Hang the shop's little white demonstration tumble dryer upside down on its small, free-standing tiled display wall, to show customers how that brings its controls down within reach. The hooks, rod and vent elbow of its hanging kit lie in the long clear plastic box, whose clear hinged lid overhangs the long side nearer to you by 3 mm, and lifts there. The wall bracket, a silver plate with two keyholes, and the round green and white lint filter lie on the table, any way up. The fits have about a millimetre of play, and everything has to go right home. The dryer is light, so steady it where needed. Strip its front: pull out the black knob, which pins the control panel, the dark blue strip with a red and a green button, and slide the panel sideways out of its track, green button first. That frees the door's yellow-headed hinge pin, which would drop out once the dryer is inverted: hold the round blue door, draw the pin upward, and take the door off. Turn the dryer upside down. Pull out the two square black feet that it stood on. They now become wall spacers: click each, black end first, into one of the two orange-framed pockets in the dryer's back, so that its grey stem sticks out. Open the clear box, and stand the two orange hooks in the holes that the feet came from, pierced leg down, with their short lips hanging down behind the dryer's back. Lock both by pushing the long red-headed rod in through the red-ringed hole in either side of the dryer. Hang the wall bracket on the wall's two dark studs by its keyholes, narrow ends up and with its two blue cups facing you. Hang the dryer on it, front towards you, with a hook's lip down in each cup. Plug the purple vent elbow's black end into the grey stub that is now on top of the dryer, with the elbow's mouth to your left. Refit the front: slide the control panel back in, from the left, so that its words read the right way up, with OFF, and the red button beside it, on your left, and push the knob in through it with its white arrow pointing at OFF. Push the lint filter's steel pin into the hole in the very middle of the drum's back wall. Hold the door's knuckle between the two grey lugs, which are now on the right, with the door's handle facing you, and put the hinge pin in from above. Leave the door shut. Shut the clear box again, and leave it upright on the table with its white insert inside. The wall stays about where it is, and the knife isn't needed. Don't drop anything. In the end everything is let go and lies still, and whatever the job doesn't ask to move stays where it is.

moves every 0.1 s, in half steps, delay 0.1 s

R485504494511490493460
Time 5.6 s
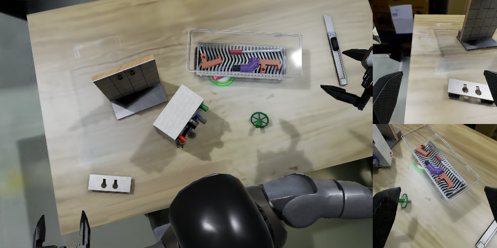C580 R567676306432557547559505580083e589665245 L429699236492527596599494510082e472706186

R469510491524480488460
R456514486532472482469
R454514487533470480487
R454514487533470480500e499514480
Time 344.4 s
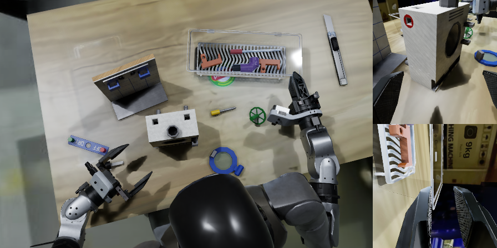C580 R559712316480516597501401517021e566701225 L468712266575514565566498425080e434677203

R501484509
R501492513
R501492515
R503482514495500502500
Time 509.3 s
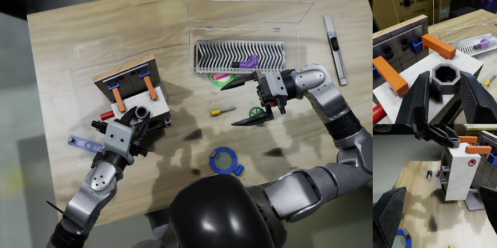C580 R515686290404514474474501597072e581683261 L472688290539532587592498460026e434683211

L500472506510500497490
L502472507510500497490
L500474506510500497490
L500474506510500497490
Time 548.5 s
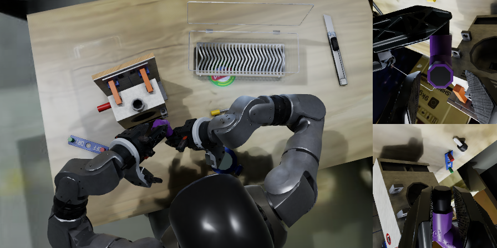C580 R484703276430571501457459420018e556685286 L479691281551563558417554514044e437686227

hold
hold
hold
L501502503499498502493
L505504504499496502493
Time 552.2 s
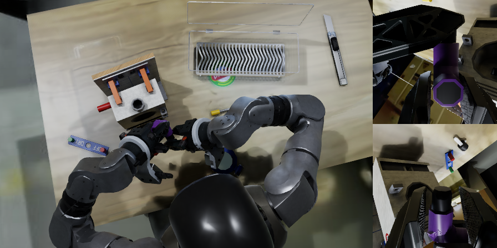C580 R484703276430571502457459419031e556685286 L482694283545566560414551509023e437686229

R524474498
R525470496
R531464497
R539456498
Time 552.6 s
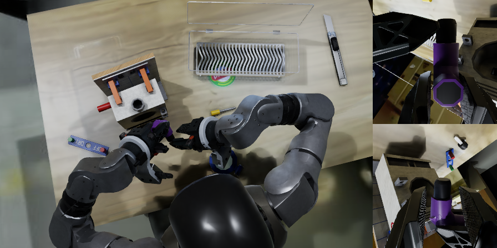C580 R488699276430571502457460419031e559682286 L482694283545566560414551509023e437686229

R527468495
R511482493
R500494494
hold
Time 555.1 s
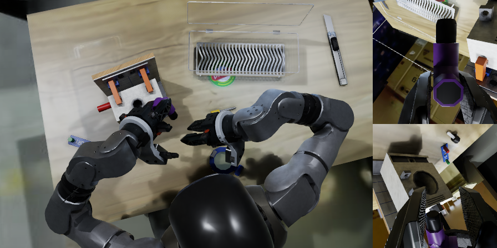C580 R494694277426567498457450424031e567680282 L484681293542561567415553506023e438678238

R504500506497502503500 L501474526503494497490
R503498503495502502500 L501474526503494499490
R501498503494502504500 L500474528504494500490e501474513
L497484520503494499490e498478506
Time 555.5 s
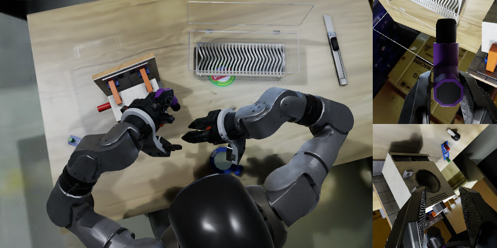C580 R494694278425566497457448426031e567681281 L485677296542559569416554505023e439676241

R501500503 L497484520504496500490
R500500504497500503500 L500482523504496500490
R500502504 L502474529508496501490
R500502504494502504500 L504476529509496499490
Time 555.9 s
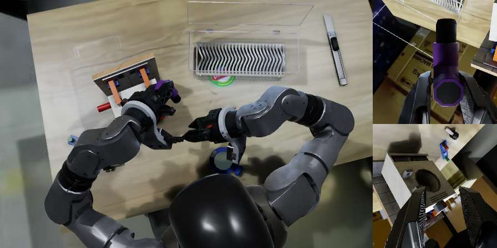C580 R494694278424565496457445428031e568682280 L485674300540557571416554505023e440673243

R500502506 L502476529508496501490
R502502507497504503500 L504476529508496501490
R502502507497502503500 L504474529508498501490
R502502505497502503500 L501476530508498501490
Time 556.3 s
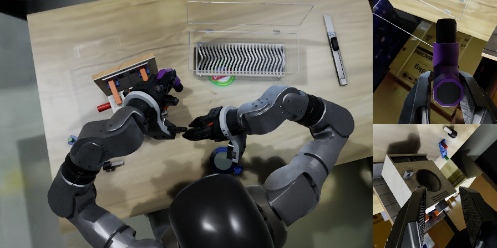C580 R495694279423563495457442431031e568683279 L487670304539554574415553506023e442670246

R500502504 L498482523506498500490
R500502504499502504500 L500484522508498501490
R500502506497502503500 L504480525510500502490
R502502507497502503500 L506476530513500505490
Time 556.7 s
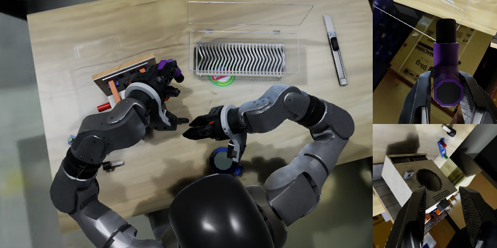C580 R495694279421562494458440432031e569684279 L487668308539551577415553508023e443669248

R502502507497502503500 L505476532513500505490
R500502504497502503500 L505478532513500505490
R500502504497502503500 L503476531511500504490
R500502504495502502500 L503478531511500504490
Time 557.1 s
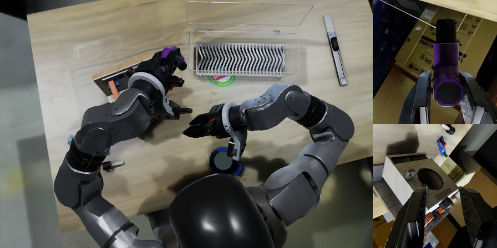C580 R495694280420560493458437435031e569685278 L489665313538547580414550512023e446667251

R502502505495502502500 L503478527511500504490
R502502507494502504500 L505480527513502505490
R502502505493502506500 L506478530516504508490
R502502507493502506500 L507480533516506508490
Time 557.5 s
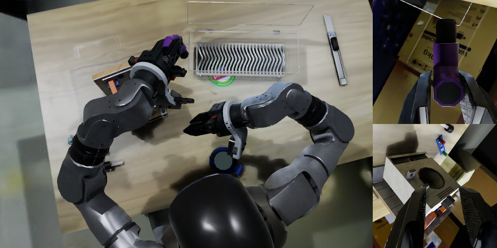C580 R495695281419558492458433438031e569686277 L490662318538543582413547516023e448664253

R502502507496504505500 L507480533516506508490
R502502507494504504500 L505480532516506508490
R500502504 L504484525514504507490
R502502507494502504500 L504484525515506510490
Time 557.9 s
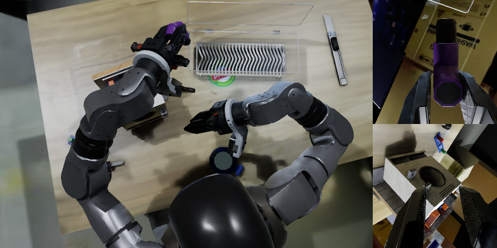C580 R495695282417555492459429442031e570687275 L491660323540538584412542523023e450662254

R502504507491502507500 L507484526519510513490
R503504510488504508500 L508482531520512514490
R502504507493504506500 L505484526517510511490
R503504510491504507500 L505486526520516514490
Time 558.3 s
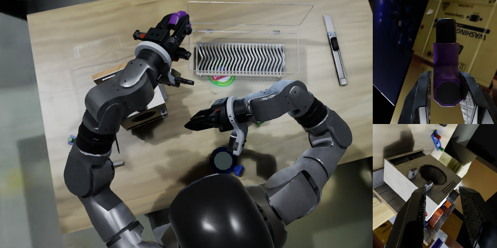C580 R495695284415551490461424448031e570689274 L493658328543532584412534532023e452660255

R504504512486506510500 L510486525527522519490
R504504517481508512500 L509488521530528524490
R504506517481508512500 L507492515529530526490
R504506517482508513500 L501500503527534525490
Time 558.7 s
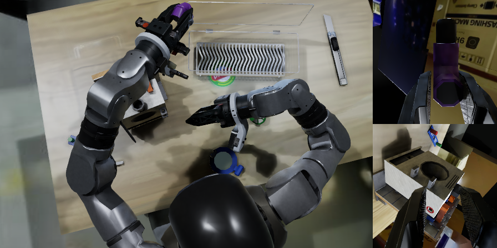C580 R496696286411545489464417457031e570691272 L495658331553527581415521549023e453658256

R505506515482506513500 L494504493525534524490
R504504512485506511500 L490504481520532520490
R503504510488504510500 L487510478515526516490
R504502508488504508500 L486510475511524515490
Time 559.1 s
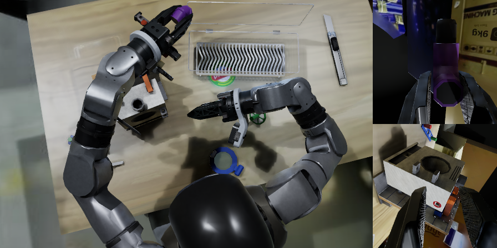C580 R497697289408536489468411468031e569694270 L494660330565524572425504566023e452658255

R502502505492502505500 L492506476510520512490e481482482
R501502503494502504500 L492504476507516509490e482478480
R500500500493500506500 L493506472503516503490
R502500501493500506500 L494504470504516501490
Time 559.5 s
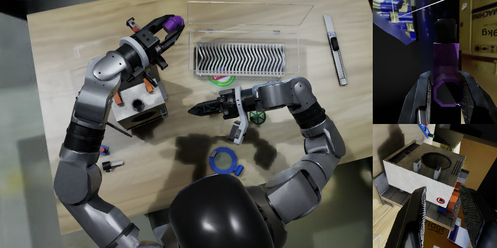C580 R497697290406533490471408474031e569695270 L491663326570527566432496574023e448657252

R501502503494500504500 L490500471506516502490
R502500501494500504500 L487502472503514503490
R500500500494502504500 L487502472505514504490e485488482
R500500500 L488502476505512504490e487484482
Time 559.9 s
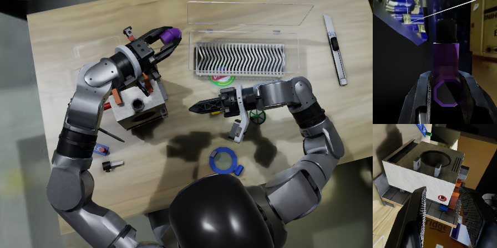C580 R497698291405530490473406478031e568695269 L490665321576528559440495580023e445657249

R500498500496500505500 L486500475502510501490
R500498500496500505500 L491496473503512499490
R500498500496500505500 L485494473503510499490
R500500500496500505500 L485496473503510499490
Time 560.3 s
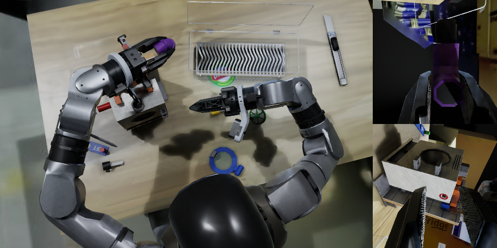C580 R497698292404527490475405481031e568696269 L487667317578529555445494583023e442656246

R500500500497500503500 L483500472500508500490
R501500498497500503500 L483500472502510501490
R501500498495500502500 L483500472502510501490
R500500500494500504500 L480500473502508501490
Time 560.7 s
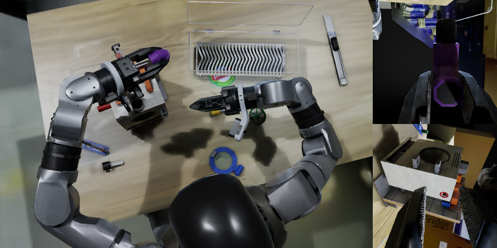C580 R498698293404526491476404484031e568696268 L484668312582529550449496586023e440656242

L485498482502506501490e493488485
R499498497496498505500 L485498482502506501490e495486485
R500498496496498505500 L484498479499506497490
R499498497496500505500 L479494475500506496490
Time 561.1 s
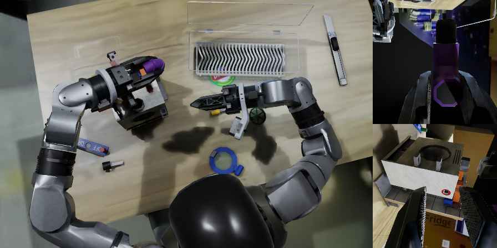C580 R498699294403524491477403487031e568697268 L481670308583532546453496588023e438655240

R499498497496500505500 L482492474500506496490
R501498498496500505500 L480496473500506496490
R500498500496500505500 L482496474500506496490
R501498498496500505500 L483496477501506496490
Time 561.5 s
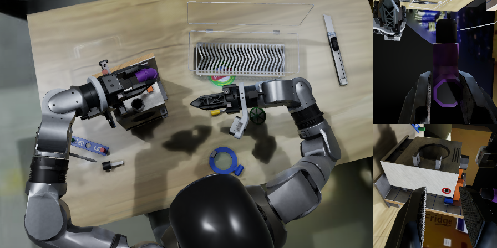C580 R498699294403521492479403490031e567697268 L478671303585532542456498590023e437656237

R501498498 L484494479501506496490
R499498497497500503500 L484496481
R499498497 L489494489
R499496497497498503500 L491496490501502498490
